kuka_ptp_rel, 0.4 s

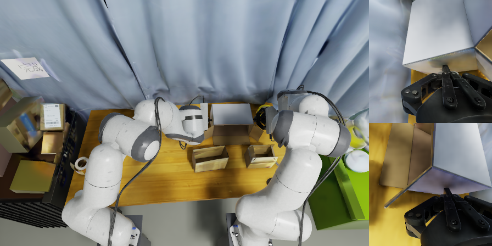R joints -19 26 -5 -122 70 129 -2, 579 -411 82, 39 60 -70, 87 2 50, 0. L joints -24 38 -16 -103 -120 168 3, 573 -157 89, 38 -67 -64, -86 0 -51, 0. Camera -134 10 1202, 53 -2 -85, -2 -100 0

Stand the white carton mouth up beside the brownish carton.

R: PTP_REL {A1 0.02, A2 -1.36, A3 -0.16, A4 -0.25, A5 -1.01, A6 -0.47, A7 1.25}
L: PTP_REL {A1 0.23, A2 -1.34, A3 -0.40, A4 -0.75, A5 1.80, A6 0.39, A7 -2.15}
L: GRIP(0.4)
